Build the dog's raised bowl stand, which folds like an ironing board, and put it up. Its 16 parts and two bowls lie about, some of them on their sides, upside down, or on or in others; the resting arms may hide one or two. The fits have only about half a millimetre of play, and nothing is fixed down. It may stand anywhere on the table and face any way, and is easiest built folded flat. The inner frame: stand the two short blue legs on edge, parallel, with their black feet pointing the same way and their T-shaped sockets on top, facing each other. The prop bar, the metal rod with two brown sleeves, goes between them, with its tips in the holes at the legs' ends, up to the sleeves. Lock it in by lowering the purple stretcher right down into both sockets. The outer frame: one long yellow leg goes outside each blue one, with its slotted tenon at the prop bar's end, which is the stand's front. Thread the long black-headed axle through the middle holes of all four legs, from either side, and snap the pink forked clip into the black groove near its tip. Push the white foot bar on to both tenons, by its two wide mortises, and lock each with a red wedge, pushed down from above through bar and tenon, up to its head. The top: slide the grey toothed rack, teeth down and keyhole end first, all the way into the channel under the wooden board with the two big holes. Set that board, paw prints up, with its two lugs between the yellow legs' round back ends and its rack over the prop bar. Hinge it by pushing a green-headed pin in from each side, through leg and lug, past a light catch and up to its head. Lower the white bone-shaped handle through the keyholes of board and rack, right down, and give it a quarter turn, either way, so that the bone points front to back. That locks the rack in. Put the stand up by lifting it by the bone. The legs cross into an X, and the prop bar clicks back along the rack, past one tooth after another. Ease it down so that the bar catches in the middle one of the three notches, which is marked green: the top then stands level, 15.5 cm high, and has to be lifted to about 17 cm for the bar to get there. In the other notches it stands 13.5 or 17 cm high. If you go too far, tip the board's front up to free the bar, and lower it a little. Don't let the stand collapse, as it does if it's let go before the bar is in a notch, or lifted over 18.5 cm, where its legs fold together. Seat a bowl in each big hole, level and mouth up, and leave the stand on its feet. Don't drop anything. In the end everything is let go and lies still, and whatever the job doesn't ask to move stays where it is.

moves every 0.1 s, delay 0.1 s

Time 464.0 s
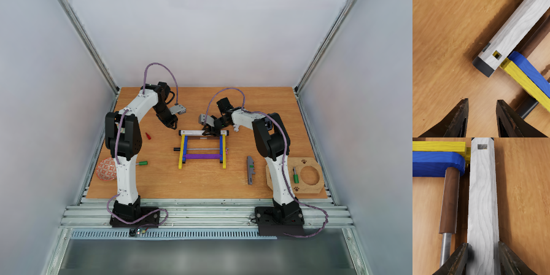C559 R496713379428570502502500600026 L460701380525597494562479424026

R497500500
R498500500
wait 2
R498500497
R497500495500498501490
R496500493
R497500491500497501490
R497500492500497501490
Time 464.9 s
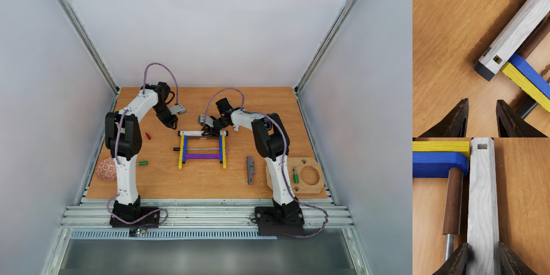C559 R495713379428570501501500600026 L460701380525597494562479424026

R498500493
R501500497
R503500500
R502499500
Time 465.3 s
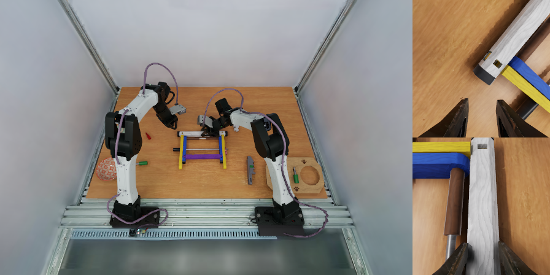C559 R494713378428570501501500600026 L460701380525597494562479424026

R502499500
R502499500
R502499500
R502499500
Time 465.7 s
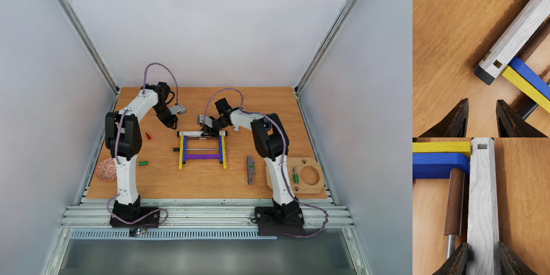C559 R494713378428570500501500600026 L460701380525597494562479424026

R502499500
R502499501
R502499501
R502499501
R502499501
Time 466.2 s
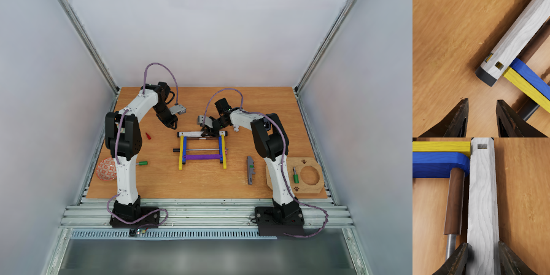C559 R494713378428570499499500600026 L460701380525597494562479424026

R502499501
R502500502
hold
R501500501500501501514
R500500500500501501511
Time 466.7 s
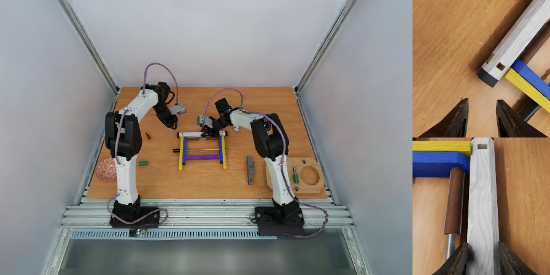C559 R494713377428569499498500600026 L460701380525597494562479424026

R500500500500501501510
hold
hold
hold
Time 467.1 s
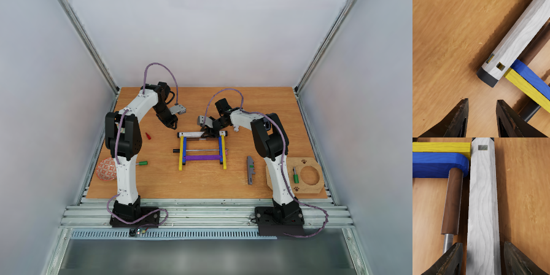C559 R494713377427568498498500600036 L460701380525597494562479424026

R501495501 L496501498505493501506
R502490501 L491502497509487501506
R502486500 L487502496513481501510
R502482500 L486498505518478502506
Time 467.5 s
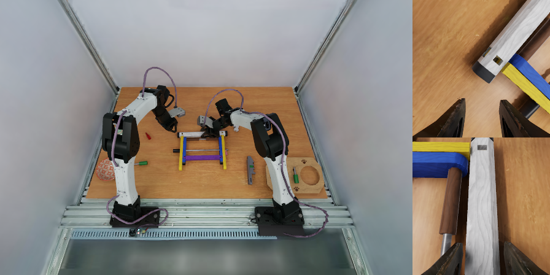C559 R494714378427568499498500600036 L459703375525597496567480429034

R502477500 L486498513521476502510
R501472501 L485501515521475502507
R503463502 L485503515521474503505
R504453503 L484503515521473503500
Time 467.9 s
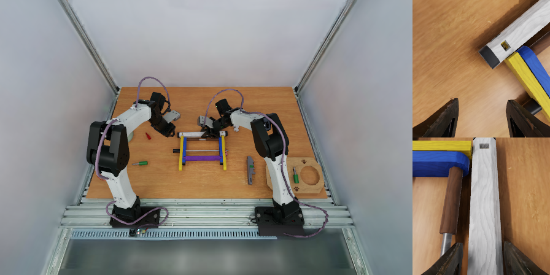C559 R494714376427569497498502600036 L455703372522596516581491442044

R511441506503501500500 L484501516521474503500
R517431508505501501500 L485499517521475502500
R517431511507501502500 L489497518518480502500
R522428513509501503500 L489497517517481502500
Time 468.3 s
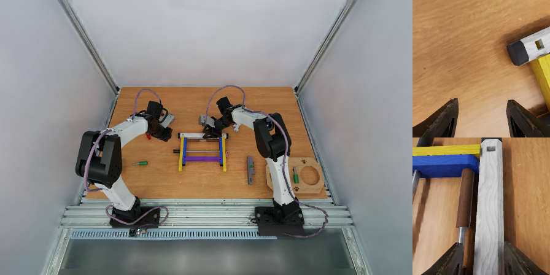C559 R498709374430571493499509600036 L450705371516594532591499458044

R523428512510500503500 L489497516516481502500
R524429511510499504500 L488498512515482502500
R516439510510499504500 L486498510517479502500
R508448508510498505500 L485497510519477503500
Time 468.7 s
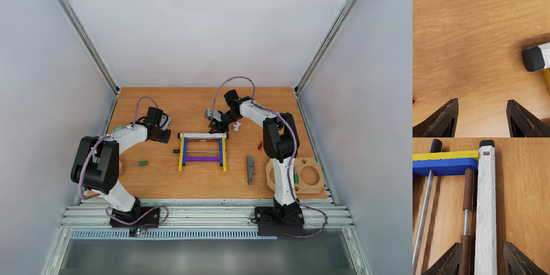C559 R506698376430572494501509600036 L448706370509589544596504474044

R500458506509498504500 L483497509520474503500
R497462506509498505500 L482496510521473503500
R495462509510498505500 L480494511522472502500
R495461510511498505500 L479493510523472502500
